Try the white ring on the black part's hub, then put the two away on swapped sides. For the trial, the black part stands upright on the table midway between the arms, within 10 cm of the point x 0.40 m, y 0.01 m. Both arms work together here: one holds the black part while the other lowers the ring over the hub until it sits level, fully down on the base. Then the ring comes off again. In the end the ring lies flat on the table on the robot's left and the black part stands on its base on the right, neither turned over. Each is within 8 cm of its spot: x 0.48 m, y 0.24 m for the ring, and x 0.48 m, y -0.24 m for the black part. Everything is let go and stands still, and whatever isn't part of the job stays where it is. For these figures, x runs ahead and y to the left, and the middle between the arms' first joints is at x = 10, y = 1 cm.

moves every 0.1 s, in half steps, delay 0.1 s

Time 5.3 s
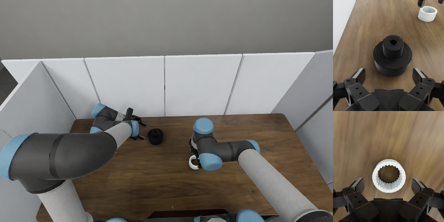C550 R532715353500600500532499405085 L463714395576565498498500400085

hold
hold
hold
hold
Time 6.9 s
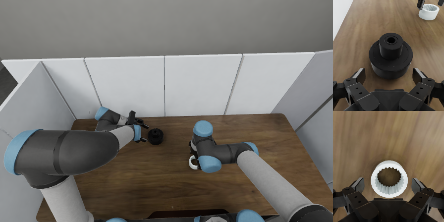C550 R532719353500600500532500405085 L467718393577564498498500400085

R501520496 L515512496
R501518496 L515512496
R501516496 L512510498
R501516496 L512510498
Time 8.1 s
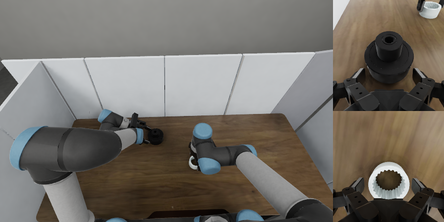C550 R532723353500600500532500405085 L470721392577564498498500400085

R501506496 L510504499
R500504498 L510504499
L510504501
L510504501
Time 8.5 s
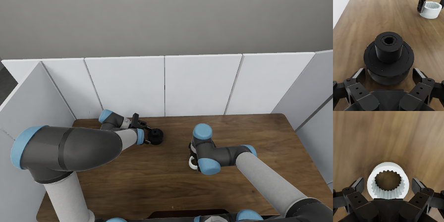C550 R532724352500600500532500405085 L471722392577564498498500400085

L508502501
L506502501
L504502501
L504502501
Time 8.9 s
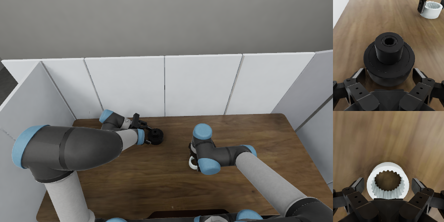C550 R532724352500600499532499405085 L472722392577564498498500400085

hold
hold
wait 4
R500498500502500500460 L500498500500500500460
R500498500502500500460 L500498500500500500460
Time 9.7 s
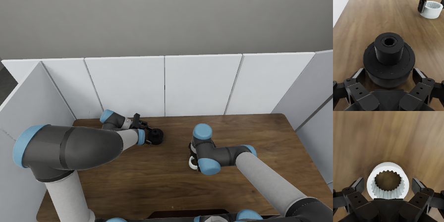C550 R532724352500600499532499405085 L472722392577564498498500400085

R500498500502500500460 L500498500500500500460
L500496500
R500498498500500500460 L498498500500500502460
R500500498500500500460 L498496500500500502460
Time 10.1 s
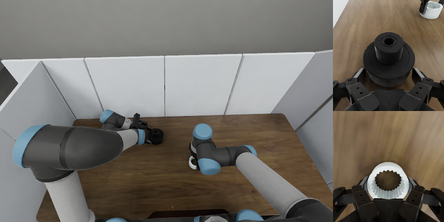C550 R532723353500600500532500405065 L472722392577564498498500400082

R500490498500500500460 L500486500500500502460
R500480498498500500460 L500476500
R500468498 L500464500
R500458500 L500454502
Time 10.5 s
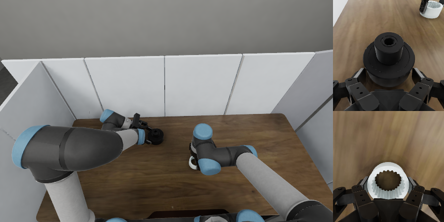C550 R532722352500600500532500405065 L472721392576564498498499400082

R500464502 L500458502
R500472502 L500468502
R500482502 L500478502
R500490502 L499484504
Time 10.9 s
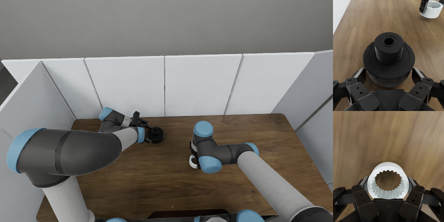C550 R532719352500600500532499405065 L472718392576565498498499400082

R500494502 L499488504
R500496502 L501490504
R500496502 L499492504
L500494502
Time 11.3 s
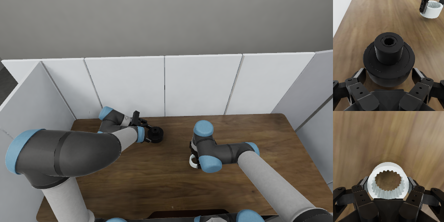C550 R532718352500600500532499405065 L472717392576565498498499400082

hold
hold
hold
hold
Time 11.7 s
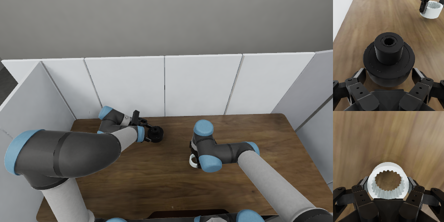C550 R532717352500600500532499405065 L472716392576565498498499400082

hold
R478474495500516500490
R455446490500532500490
R422424481500548500490
R396410475500560500490
R381406471502564500490
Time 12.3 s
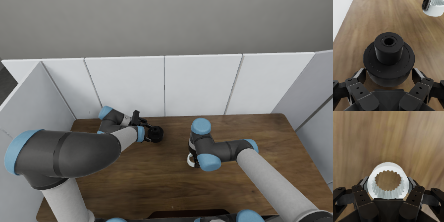C550 R526711351500600500519499402065 L472716392576565498498500400082

R373406468502568500490
R401428474500552500490
R432452480500536500490
R461474489500520500490
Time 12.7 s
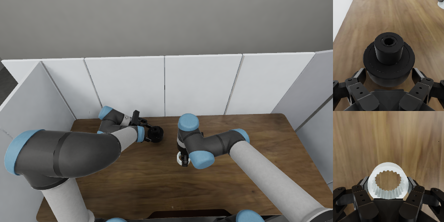C550 R513701348500600500494500400065 L472716392576565498498500400082

R481490493500510500490
R490496497
R494500499
hold
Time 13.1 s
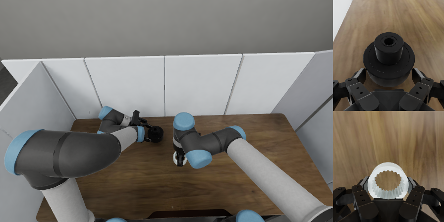C550 R511699347500600501489501401065 L472716392576565498498500400082

hold
hold
hold
hold
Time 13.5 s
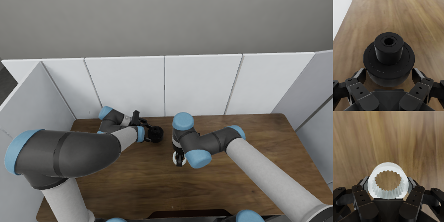C550 R510699347500600500489500401065 L472716392576565498498499400082

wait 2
L511502493
L537508469500502500490
L570514433500504500490
L606520392502508502490
L630520348502510502490
L639520315502512502490
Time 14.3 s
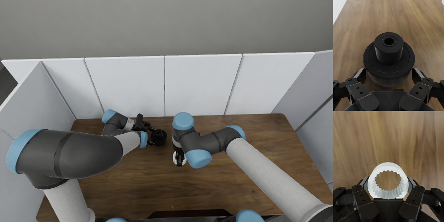C550 R510699347500600500489500401065 L481718383576565497496499400081

L632516294502512500490
L614510292502512498490
L587504308500510498490
L561500349500508498490
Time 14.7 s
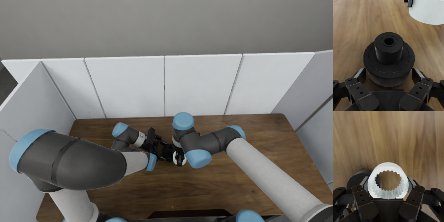C550 R510699347500600500489500401065 L495721363576565493492499400081

L536498398
L520496440
L510496469
L506496485
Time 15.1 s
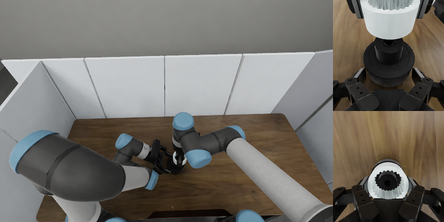C550 R510699347500600500489500401065 L500721348576565491489499401081

L503496492
L503496496
hold
hold
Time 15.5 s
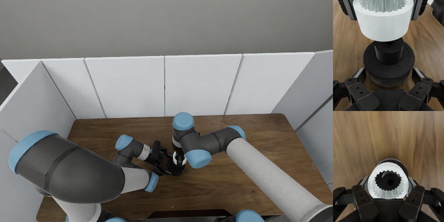C550 R510699347500600500489500401065 L501721347576565491489499401081

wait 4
L500504502
L500506502
L500508502
L500508502
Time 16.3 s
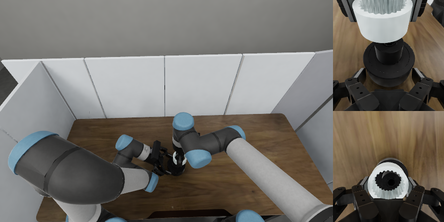C550 R510699347500600500489500401065 L501720347576565491489500401081

L500510502
L500510500
L498510500
L498508500
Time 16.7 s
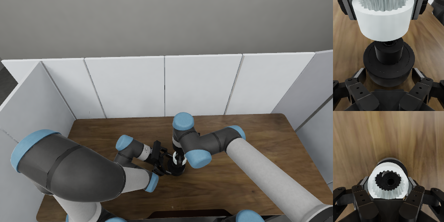C550 R510699347500600500489500401065 L501721347576565491489500401081

L498508500
L498506500
L498504500
hold
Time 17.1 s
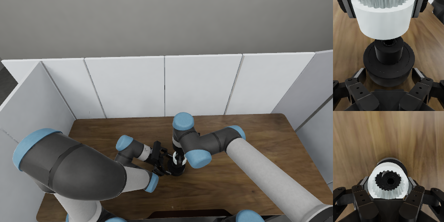C550 R510699347500600500489500401065 L501722347576565491489500401081

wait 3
L500504500
L500504500
L500504500
L500504500
L500504500
